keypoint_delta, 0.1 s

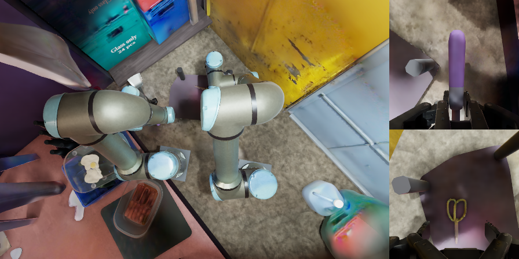R 10 1187 413, 0 100 1, -34 0 -94, 87. L -360 1170 260, 0 100 0, -88 0 -47, 26. Camera 1391, -8 99 11, 100 9 0

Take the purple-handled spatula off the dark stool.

R497517502501499500503500500 L488512498524500513480500488
